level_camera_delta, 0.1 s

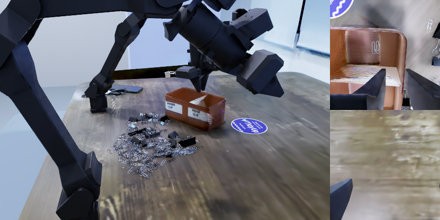R 181 144 456, 77 62 15, 19 1 -98, 86. L 121 280 833, 11 99 -1, -66 6 -75, 19. Camera 435, 0 40 92, 100 0 0

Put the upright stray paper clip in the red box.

R500500500500500500500 L489492509500491494499
